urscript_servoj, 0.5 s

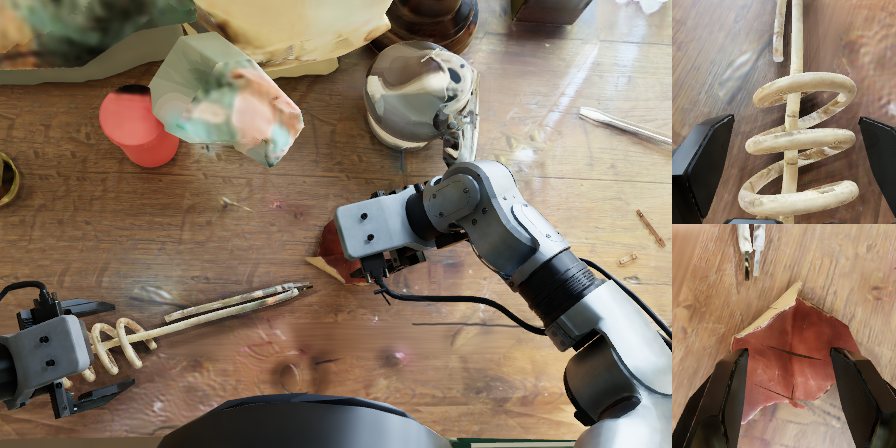R joints -55 -36 49 18 5 4 70, 248 -35 14, -19 58 -79, 95 30 -1, 45. L joints 94 125 21 6 -53 -56 -14, 134 203 26, 24 -68 -70, -94 -34 1, 72. Camera 129 18 689, 21 -5 -98, 4 -100 6
servoj([-0.9535, -0.6345, 0.8567, 0.3166, 0.0821, 0.0777, 1.2137]) # right
rq_move(115) # right
servoj([1.6433, 2.1769, 0.3632, 0.1102, -0.9282, -0.9732, -0.2463]) # left
rq_move(29) # left

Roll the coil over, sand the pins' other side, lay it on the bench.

servoj([-0.9569, -0.6292, 0.8637, 0.3266, 0.0837, 0.0967, 1.2241]) # right
rq_move(117) # right
servoj([2.0474, 2.2446, 0.6759, 0.3868, -1.0559, -1.2089, -0.4280]) # left
rq_move(24) # left
